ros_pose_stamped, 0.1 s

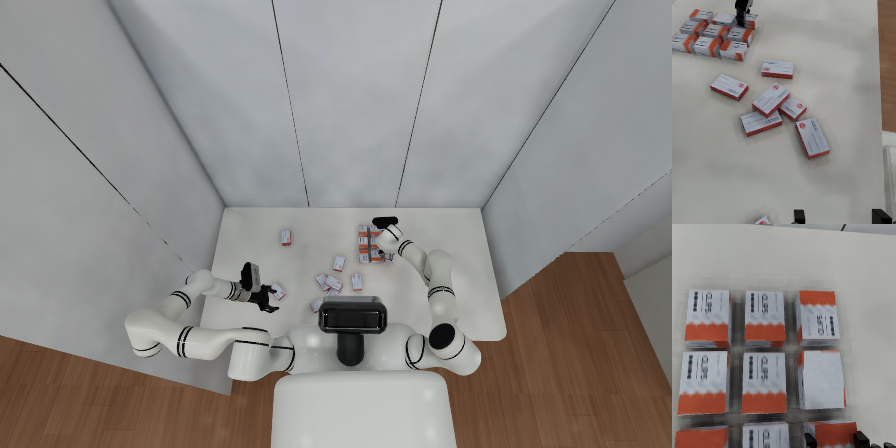R 476 -183 39, 27 -11 -96, -1 -99 11, 33. L 241 267 159, 11 -53 -84, -98 -20 0, 59. Camera -159 16 1396, 50 2 -87, -1 -100 -2
right_pose: {position: {x: 0.4761, y: -0.1829, z: 0.0386}, orientation: {x: 0.989, y: 0.000, z: 0.135, w: 0.055}}
right_gripper: {position: 0.0335}
left_pose: {position: {x: 0.2411, y: 0.2668, z: 0.1591}, orientation: {x: 0.744, y: -0.605, z: 0.219, w: 0.179}}
left_gripper: {position: 0.0587}

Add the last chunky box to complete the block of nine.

right_pose: {position: {x: 0.4752, y: -0.1832, z: 0.0307}, orientation: {x: 0.989, y: 0.001, z: 0.134, w: 0.056}}
right_gripper: {position: 0.0207}
left_gripper: {position: 0.0594}
